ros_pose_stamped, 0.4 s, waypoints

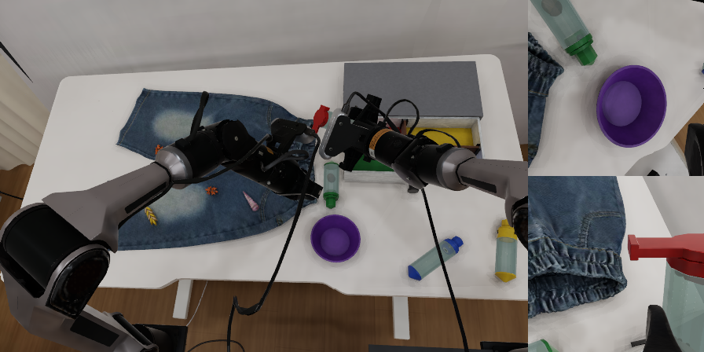R 430 -28 168, 67 52 -54, 74 -37 57, 35. L 273 25 193, -1 -54 -84, -51 -73 47, 0. Camera 1 1 856, 41 15 -90, 5 -99 -14
right_pose: {position: {x: 0.4304, y: -0.0281, z: 0.1681}, orientation: {x: 0.672, y: 0.563, z: 0.482, w: 0.018}}
right_gripper: {position: 0.0348}
left_pose: {position: {x: 0.2726, y: 0.0249, z: 0.1927}, orientation: {x: 0.926, y: -0.252, z: 0.070, w: 0.271}}
left_gripper: {position: 0.0000}

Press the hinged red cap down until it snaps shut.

right_pose: {position: {x: 0.5103, y: -0.0659, z: 0.1805}, orientation: {x: 0.742, y: 0.575, z: 0.329, w: 0.101}}
right_gripper: {position: 0.0000}
left_pose: {position: {x: 0.2726, y: 0.0248, z: 0.1926}, orientation: {x: 0.926, y: -0.252, z: 0.071, w: 0.271}}
